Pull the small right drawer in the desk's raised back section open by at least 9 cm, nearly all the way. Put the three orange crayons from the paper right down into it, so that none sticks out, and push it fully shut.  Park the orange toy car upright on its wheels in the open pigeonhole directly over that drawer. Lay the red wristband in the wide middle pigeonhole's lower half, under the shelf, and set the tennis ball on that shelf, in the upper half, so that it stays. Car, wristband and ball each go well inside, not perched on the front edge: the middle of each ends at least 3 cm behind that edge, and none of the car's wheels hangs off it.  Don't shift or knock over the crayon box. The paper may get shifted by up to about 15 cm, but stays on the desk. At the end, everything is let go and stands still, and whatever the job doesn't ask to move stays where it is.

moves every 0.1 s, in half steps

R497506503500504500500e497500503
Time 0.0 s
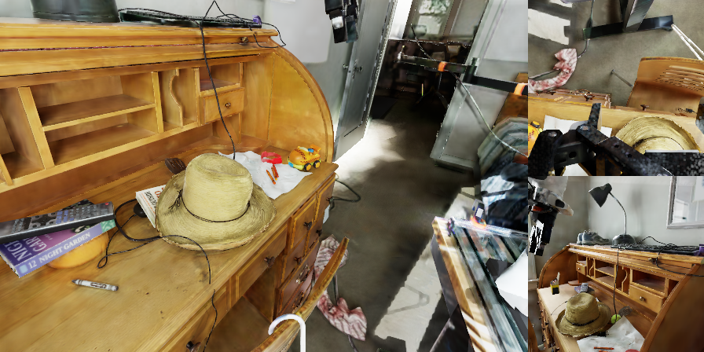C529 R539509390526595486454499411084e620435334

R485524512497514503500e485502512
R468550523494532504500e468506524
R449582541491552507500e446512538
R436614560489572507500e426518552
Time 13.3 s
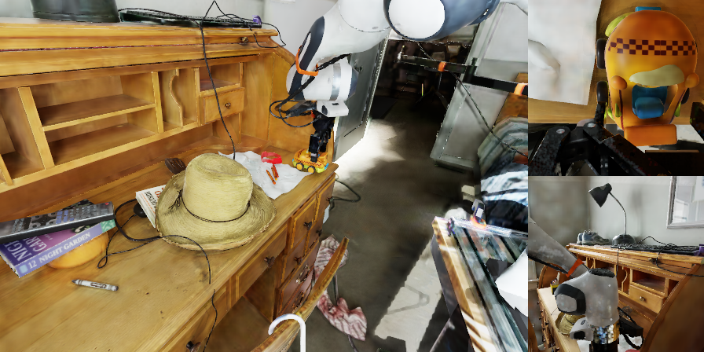C529 R553599465503600506550493586077e560478357

R515460478516498531508
R511476476520498544506
R511486474522500551500
R511488476522500551500
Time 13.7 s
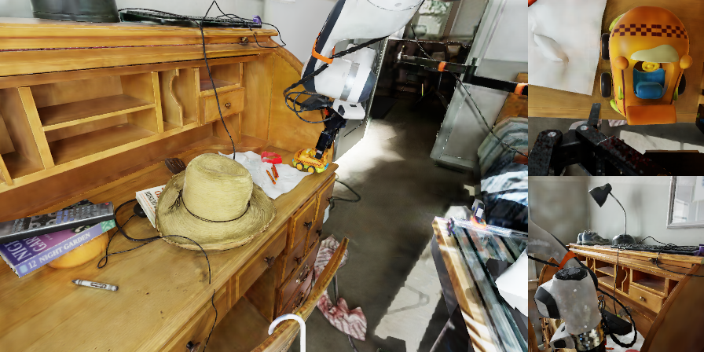C529 R555597463484597516550494586084e566468355

R511484481522500551500
R511478487524500551500
R510474491526500552500
R513474494526500550500
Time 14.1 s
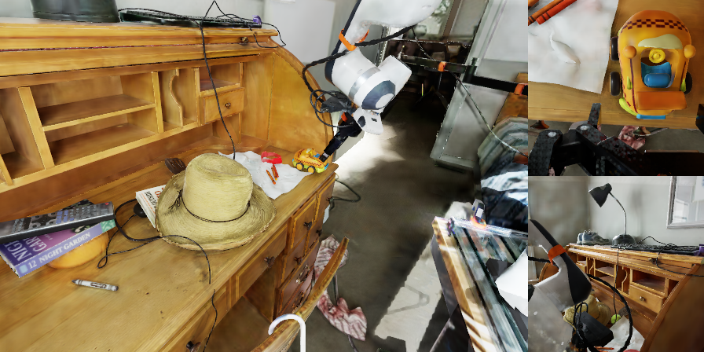C529 R557596460460588526550497586084e576461359

R513476494525500549500
R508478495524500551500
R510480497526502552500
R511486504526502550500
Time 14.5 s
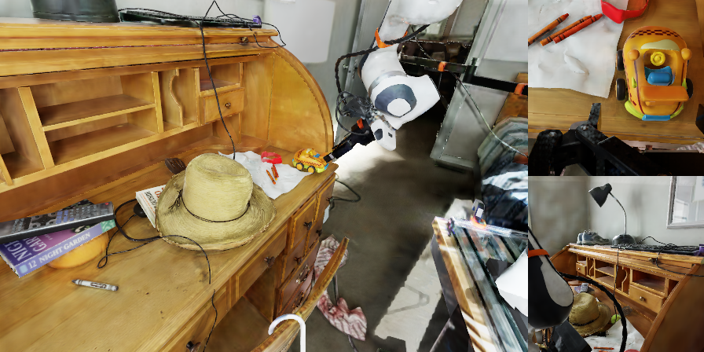C529 R558594457439572534549500587084e582457363

R516490510529502549500
R517496517529504549500
R521504525530506547500
R523516530529506544500
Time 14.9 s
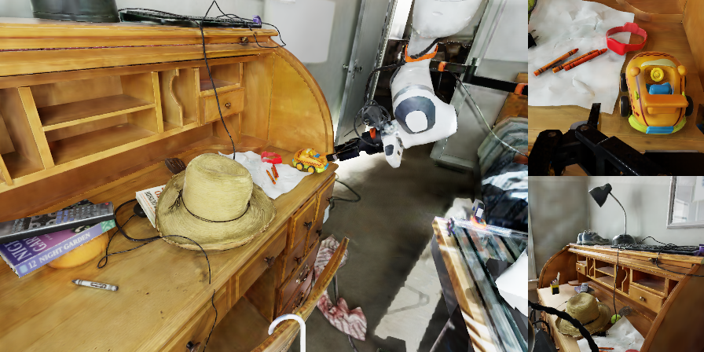C529 R558592456423548542548502588084e585459369

R524526532527506542500
R523528530521506529500
R525532530521506529500
R523530532523506532500
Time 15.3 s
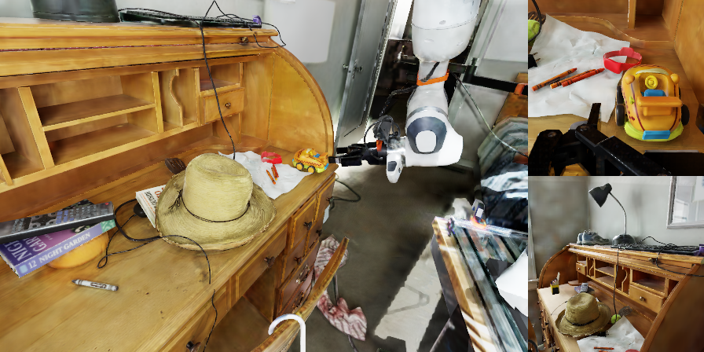C529 R559592457416528546548501588084e585467378

R520526533518506526500
R521530531512506515500
R519528530506504506500
R512522530504504501500
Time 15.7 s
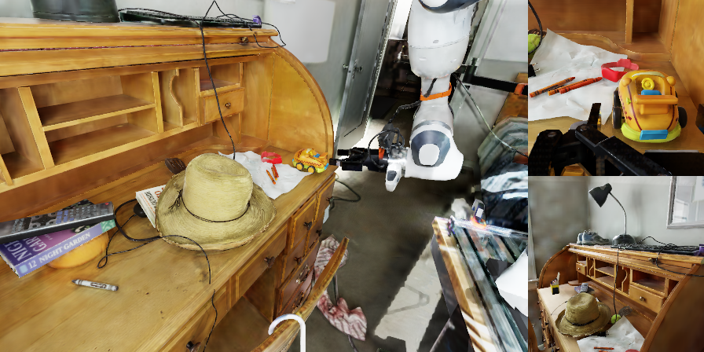C529 R560594457414518547548501587084e585473383

R511518528
R512518526
R514520520
R510518512
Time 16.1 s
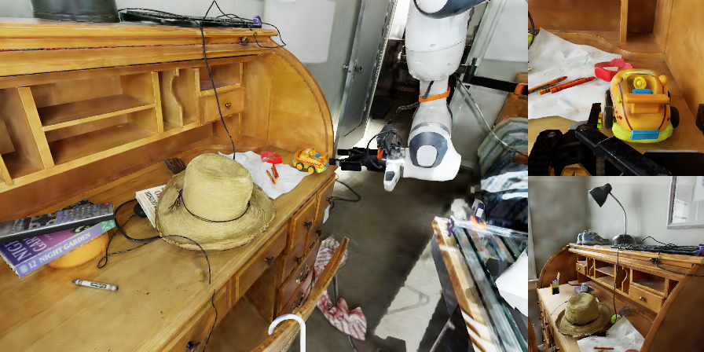C529 R561595460415518549550500587084e585475384

R506510506
R501504503
hold
R498494499
